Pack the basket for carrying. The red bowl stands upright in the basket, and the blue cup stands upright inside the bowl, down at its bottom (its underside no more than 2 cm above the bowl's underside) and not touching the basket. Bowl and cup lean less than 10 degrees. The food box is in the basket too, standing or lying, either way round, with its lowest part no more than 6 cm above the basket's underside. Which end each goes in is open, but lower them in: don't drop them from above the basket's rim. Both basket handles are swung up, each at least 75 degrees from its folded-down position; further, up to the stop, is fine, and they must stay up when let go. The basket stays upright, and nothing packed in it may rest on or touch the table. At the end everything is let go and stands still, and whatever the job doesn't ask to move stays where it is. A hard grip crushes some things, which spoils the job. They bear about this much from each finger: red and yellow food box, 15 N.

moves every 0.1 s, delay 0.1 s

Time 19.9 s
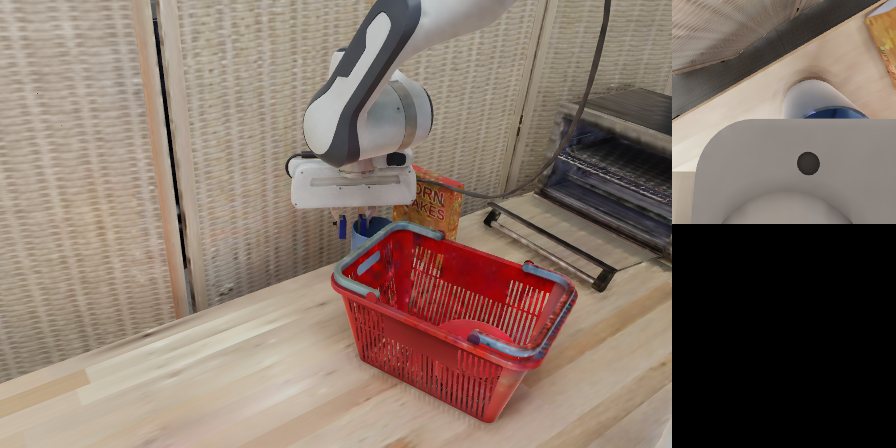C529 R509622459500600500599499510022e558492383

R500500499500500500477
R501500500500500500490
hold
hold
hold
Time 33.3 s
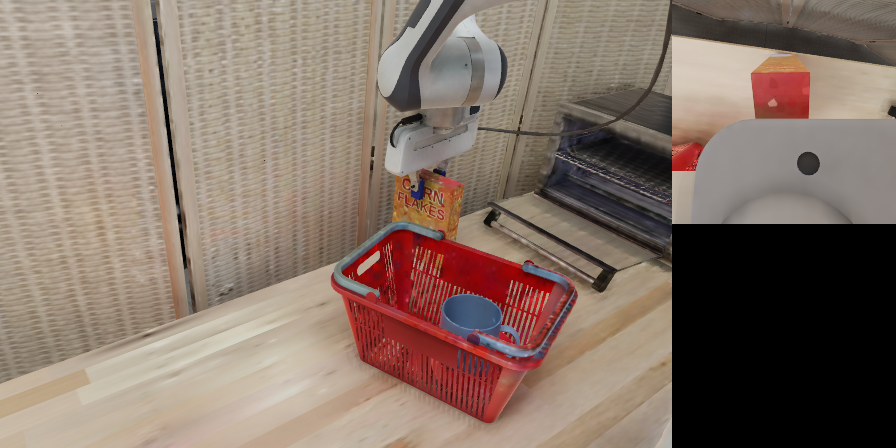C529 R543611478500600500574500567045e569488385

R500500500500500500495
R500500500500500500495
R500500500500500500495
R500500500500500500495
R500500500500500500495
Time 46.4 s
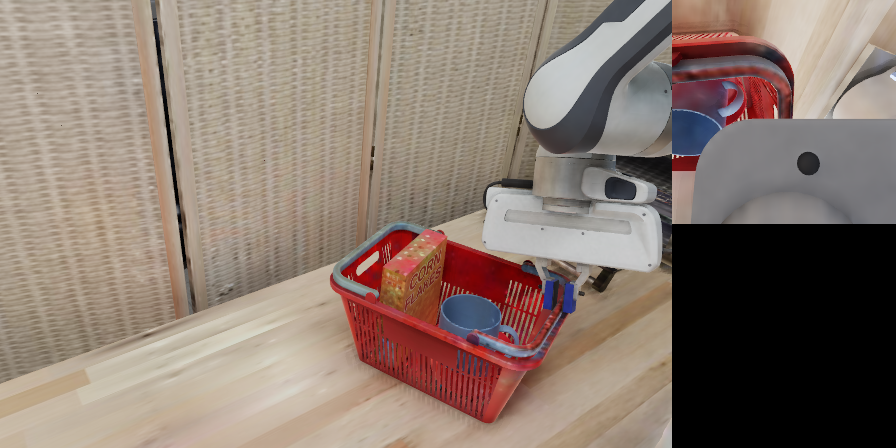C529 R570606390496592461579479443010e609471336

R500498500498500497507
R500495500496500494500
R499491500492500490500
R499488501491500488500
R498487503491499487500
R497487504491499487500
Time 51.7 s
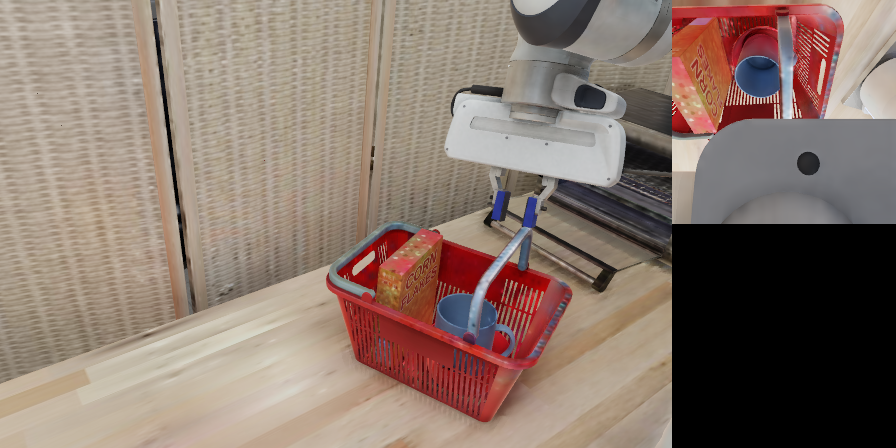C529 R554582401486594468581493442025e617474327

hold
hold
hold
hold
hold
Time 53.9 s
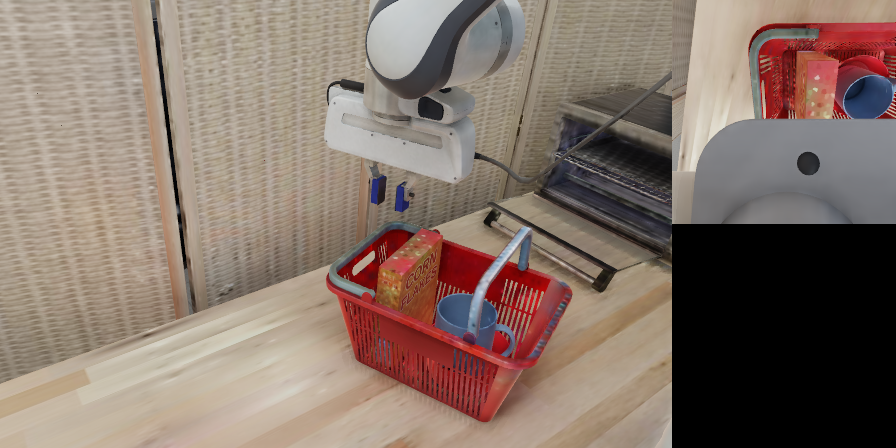C529 R519588421498600499581501442025e588470349

R484517509501500499500
R485515508
R490507506
R496507503
R498508502
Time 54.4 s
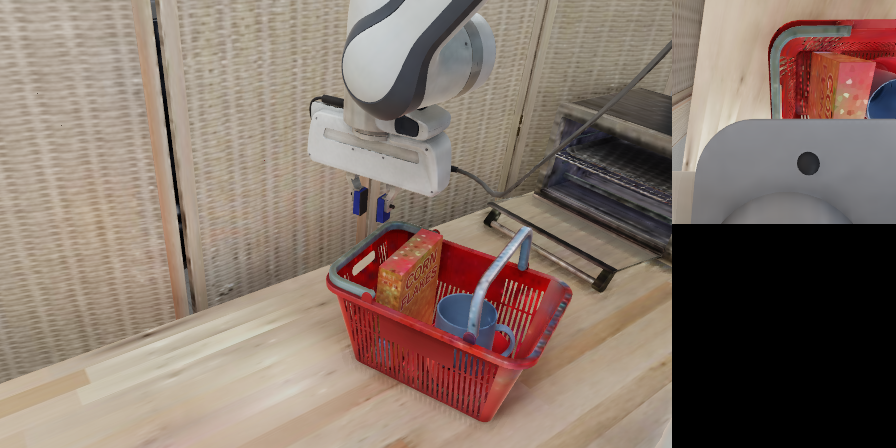C529 R514594425499600499581500442025e581472355

R498509500
R498507500
R498506500
R498506501
R498506501
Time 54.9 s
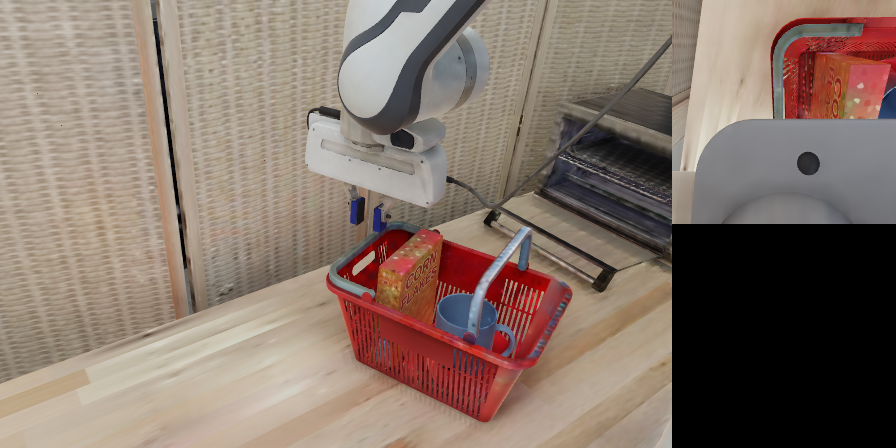C529 R513598425499600500581500442025e579473357

R499503500
hold
hold
hold
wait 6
R498506500
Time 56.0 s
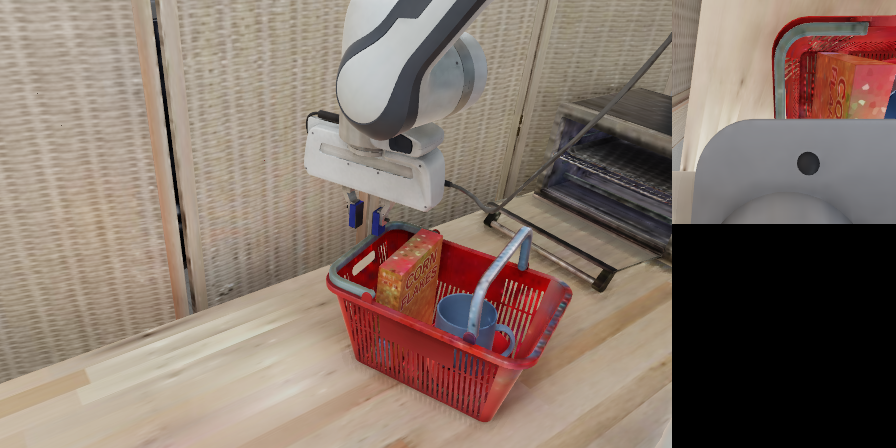C529 R512599425499600500581500442025e578473358

R496510500501500499500
R495512501
R496507501
R498505501
R499506501
R499509501
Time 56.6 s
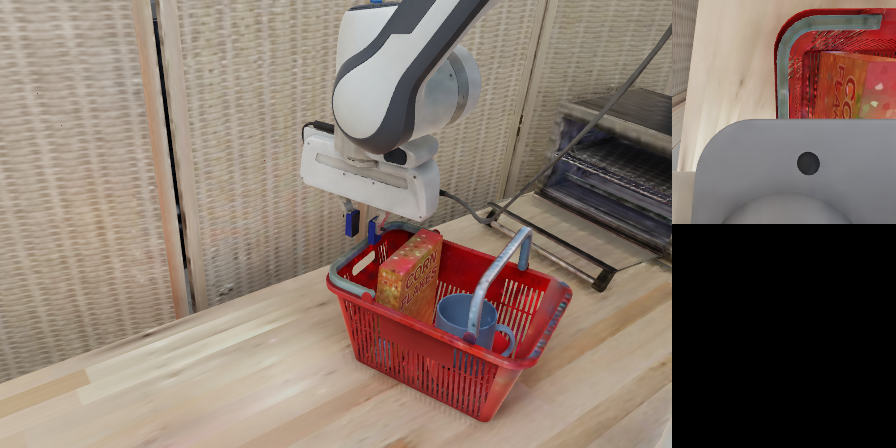C529 R511603425500600500581500442025e575474360

R499509501
R499508501
R499505501
R499503501
R499501500500500500474
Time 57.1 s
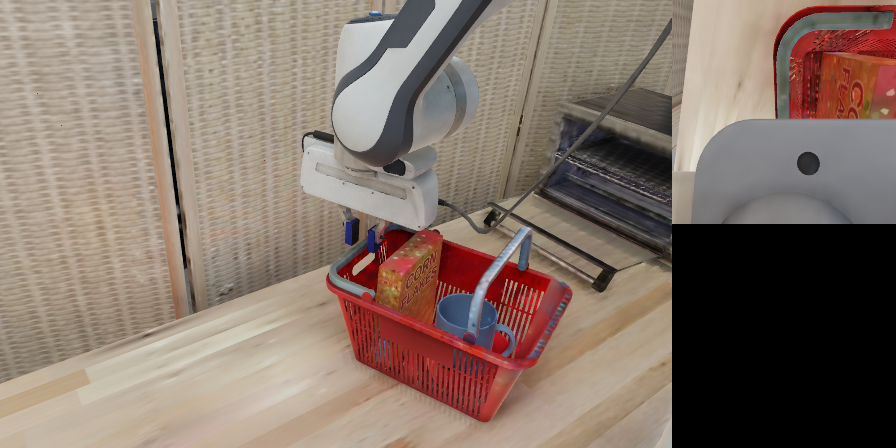C529 R511606425500600500581500442025e574475362

R499501500500500500474
R499501500500500500487
R499501500500500500491
R499501500500500500491
R499501500500500500491
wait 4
R500499501502500503507
R500497501504499506500
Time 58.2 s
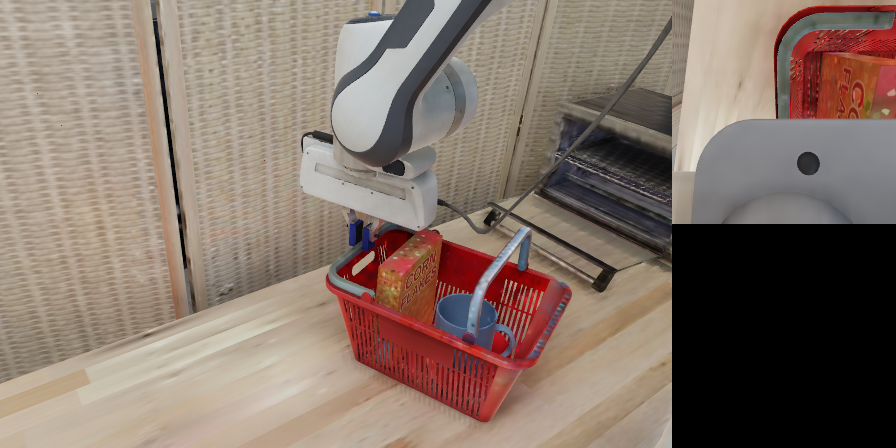C529 R511606426500600501581501442009e574475361

R501494500507499510500
R503491498508500512500
R504491498508500513500
R504491497508500512500
R505492497508499511500
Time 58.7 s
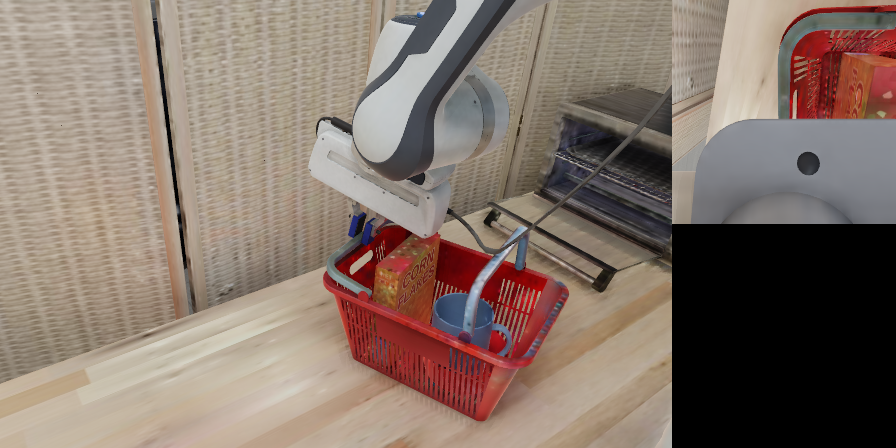C529 R511603426481597513579523443010e577473358

R505491496508499511500
R505493497506500510500
R503494497505500508500
R502497498503500505500
R501498498
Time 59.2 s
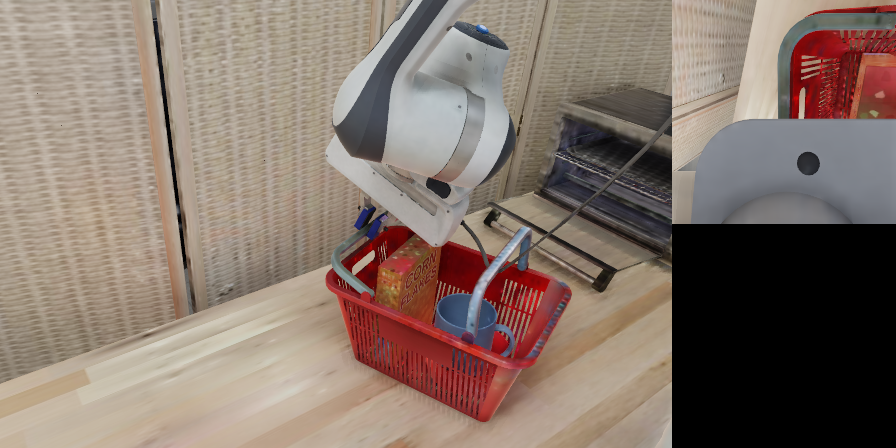C529 R512599425466591524574541447010e578473354

R500500499500499500516
R500500499500499500516
R500500500500500500510
hold
hold
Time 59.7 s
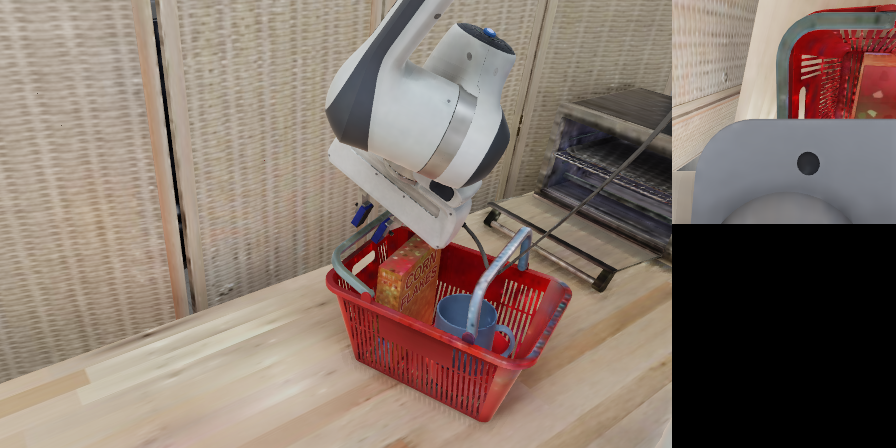C529 R512599425465591524574542447024e578473354

hold
R501501500498500497500
R501503500495500493500
R502505499491500488500
R503505500489500485500
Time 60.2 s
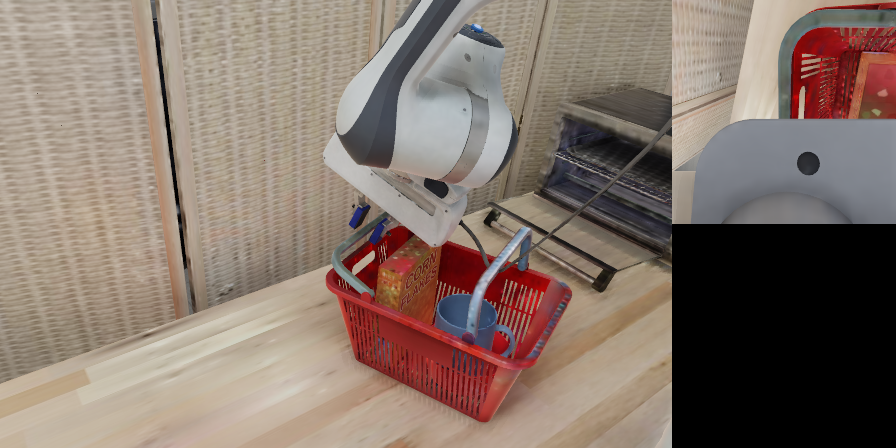C529 R512600425470593521576537446024e578473355

R503506501488500481500
R503507502488501480500
R500506504489501482500
R497506501489500485500
R500504501491500486500
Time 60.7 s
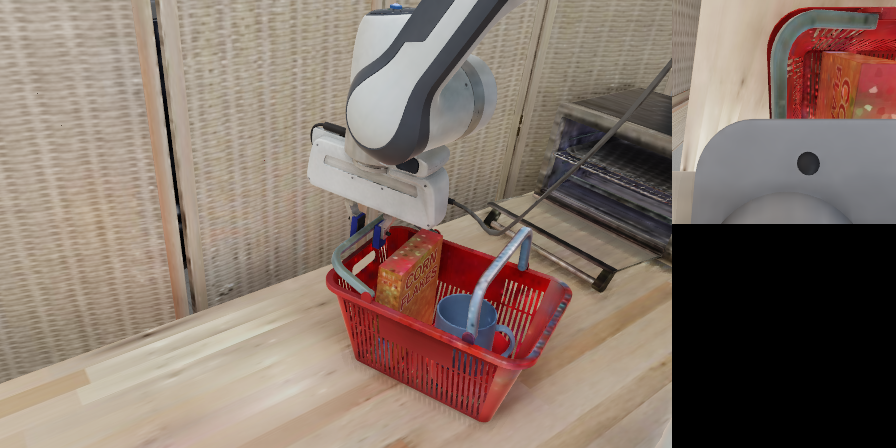C529 R513604424498600501582502442024e577474359

R500502501493500489500
R504497498496500494500
R507493496
R509488495501500501500
R509486494
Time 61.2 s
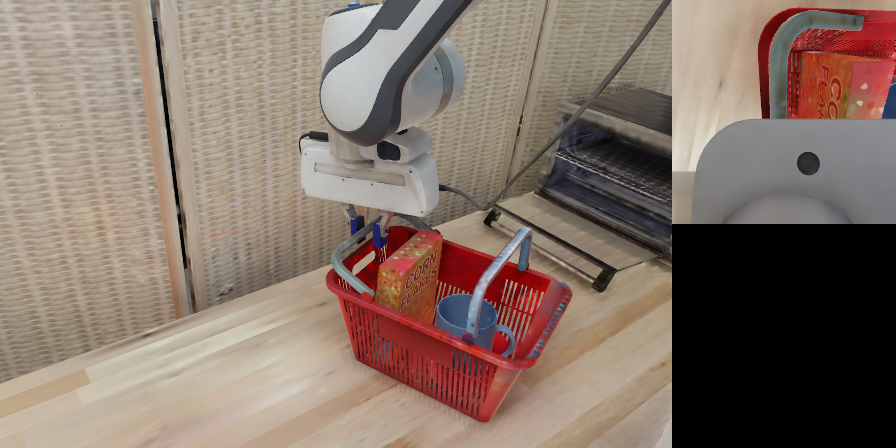C529 R514603423511599492581487443024e574475361

R508487494501500502500
R509488494501500502500
R510489493
R511489493501500501500
R511491493
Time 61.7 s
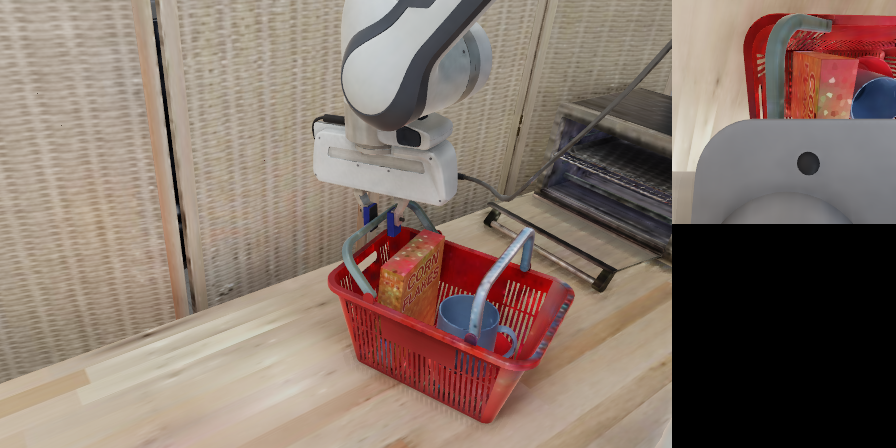C529 R518597421508600495581491442024e581472355

R512491493
R513492492
R513493492
R513495491
R513496491
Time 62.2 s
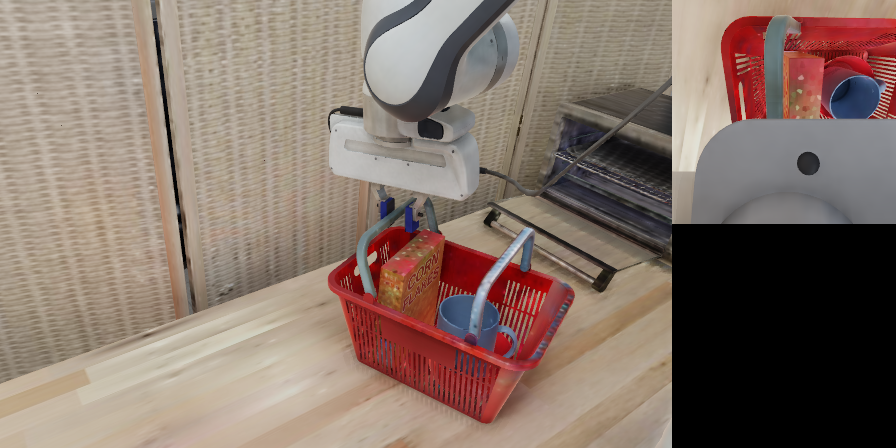C529 R523593417507600495581491442024e587471349

R513496491
R514496491
R506489497
R498481502
R495473505
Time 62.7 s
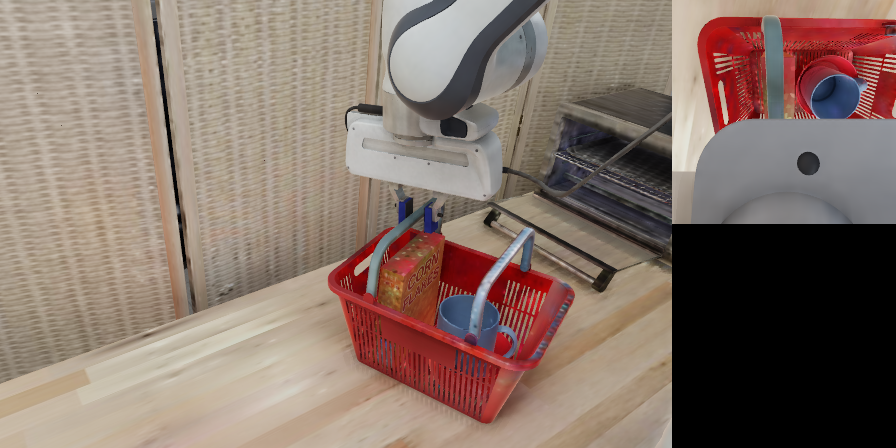C529 R528590414507600495581491442024e593470344

R497472502
R500483499
R500495498
R500503499
hold
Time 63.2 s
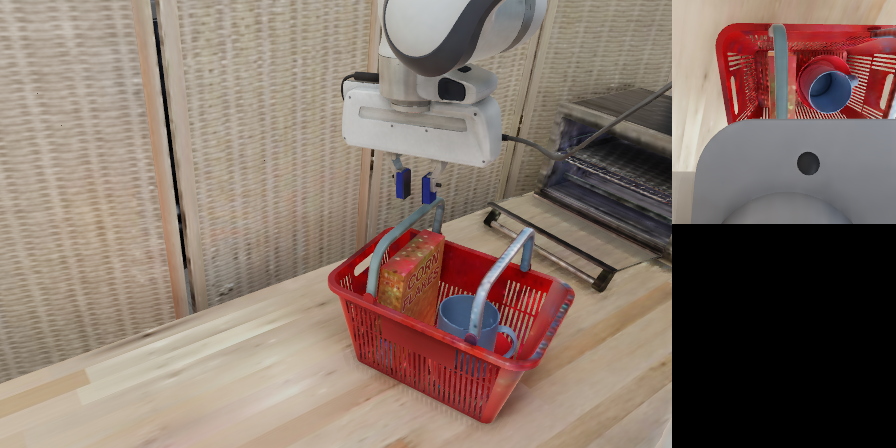C529 R527582415508600495581491442024e596470341

hold
hold
R499490501500500501510
R498480503500500502510
R497466505501500503522
R497461506501500502517
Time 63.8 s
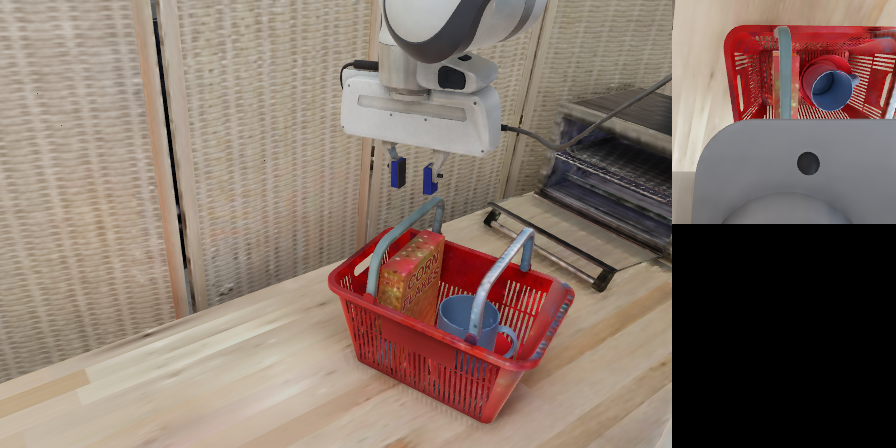C529 R526577416506600496581493442038e597470340

R497468505501500502517
R498476504500500501510
R499490502500500501505
R500496500
hold
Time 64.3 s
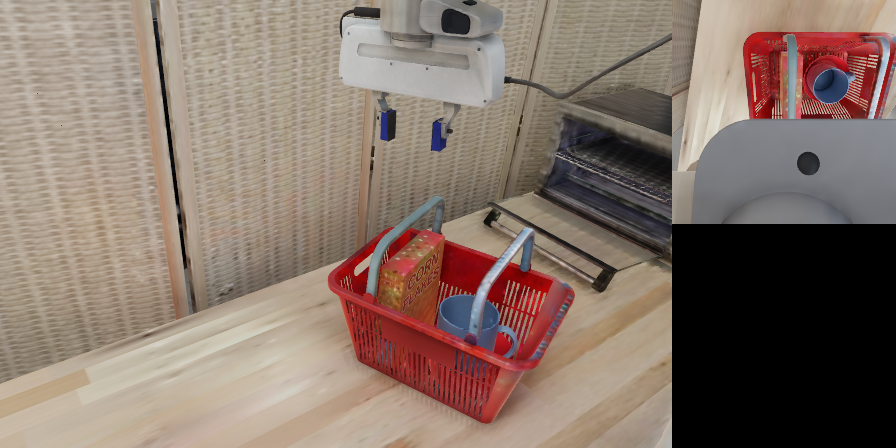C529 R525564418503600498581496442059e601470336

hold
hold
hold
hold
hold
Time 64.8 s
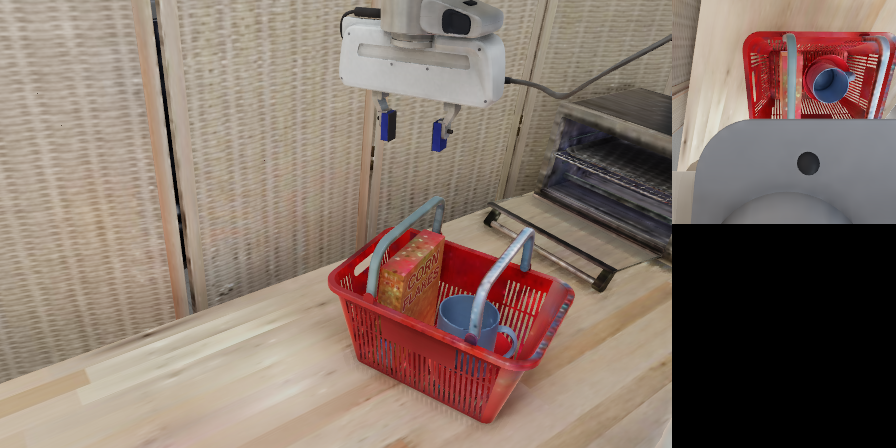C529 R525564418503600497582496442059e601470336

hold
hold
hold
hold
hold
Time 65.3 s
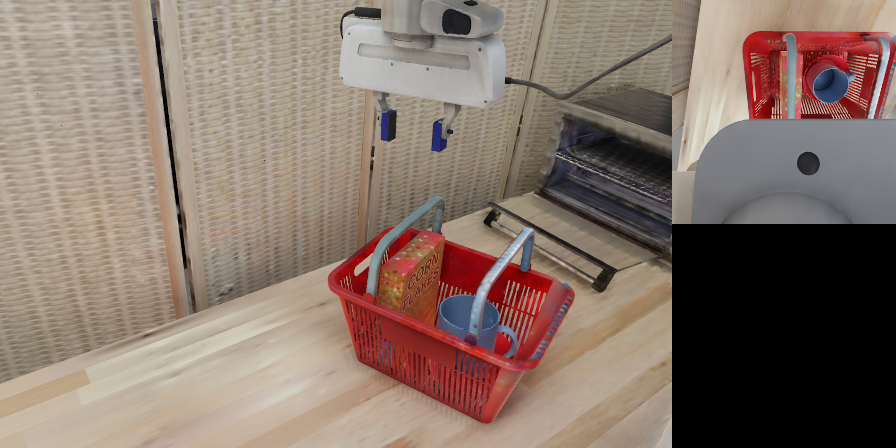C529 R525564418503600497582496442059e601470336

hold
hold
hold
hold
hold
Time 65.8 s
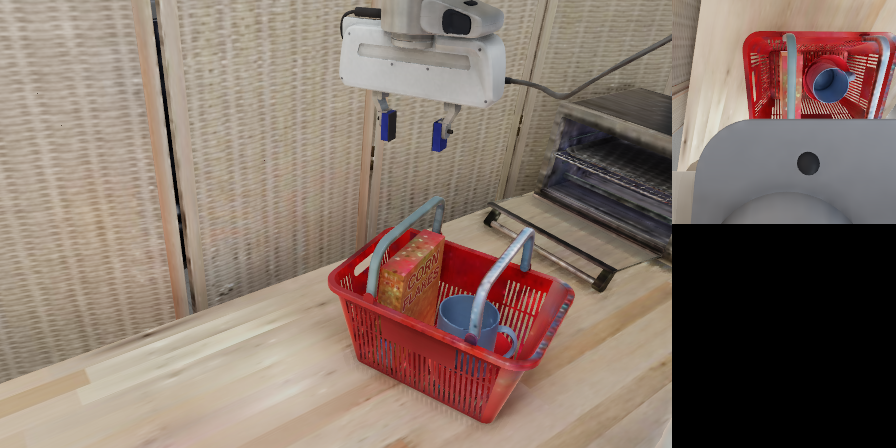C529 R525564418503600497582496442059e601470336

done
